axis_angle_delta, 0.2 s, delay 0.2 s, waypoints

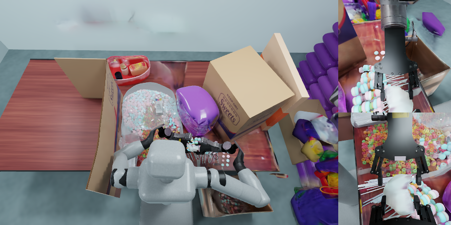R 271 -215 178, 18 74 -64, 97 -23 0, 52. L 283 -165 178, -18 -75 -64, -97 23 0, 71. Camera -140 4 1467, 48 -1 -87, 1 -100 2

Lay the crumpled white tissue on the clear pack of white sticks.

right position: 0.0 0.0 0.0; gripper: 3.8
left position: -0.4 -1.1 -0.4; rotation: 0.68 0.67 0.29 0.2
